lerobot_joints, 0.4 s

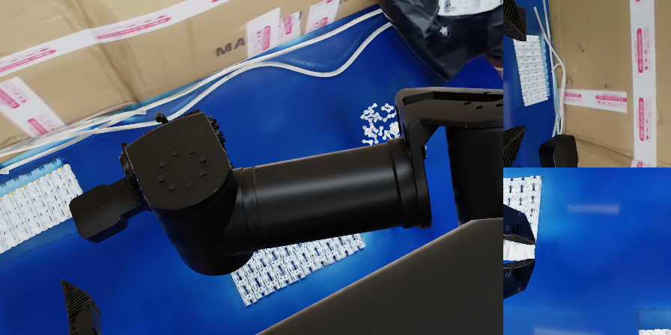R joints -34 -3 80 -78 33 71 72, 268 23 20, -19 0 -98, 98 1 -19, 19. L joints 59 7 5 -144 5 26 -5, 271 230 196, 81 -10 -57, -12 -99 0, 95. Camera 154 16 963, 16 -8 -98, -42 -91 0
{"right_j1.pos": -33.9, "right_j2.pos": -3.3, "right_j3.pos": 79.7, "right_j4.pos": -78.4, "right_j5.pos": 33.1, "right_j6.pos": 71.0, "right_j7.pos": 72.2, "right_grip.pos": 20, "left_j1.pos": 58.9, "left_j2.pos": 7.2, "left_j3.pos": 5.3, "left_j4.pos": -144.4, "left_j5.pos": 5.0, "left_j6.pos": 25.6, "left_j7.pos": -4.6, "left_grip.pos": 100}

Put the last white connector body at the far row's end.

{"right_j1.pos": -33.6, "right_j2.pos": -3.8, "right_j3.pos": 79.7, "right_j4.pos": -79.1, "right_j5.pos": 33.1, "right_j6.pos": 71.0, "right_j7.pos": 72.1, "right_grip.pos": 36, "left_j1.pos": 58.9, "left_j2.pos": 7.2, "left_j3.pos": 5.3, "left_j4.pos": -144.4, "left_j5.pos": 5.0, "left_j6.pos": 25.6, "left_j7.pos": -4.6, "left_grip.pos": 100}
